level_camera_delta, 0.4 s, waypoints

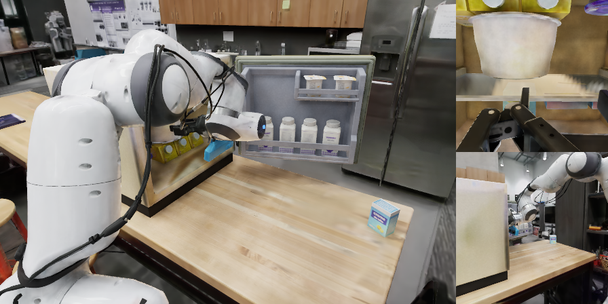R -188 370 979, -80 17 57, -58 -1 -81, 73. Camera 622, -2 44 90, 100 4 0

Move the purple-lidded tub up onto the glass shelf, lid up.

R449597438482489470499
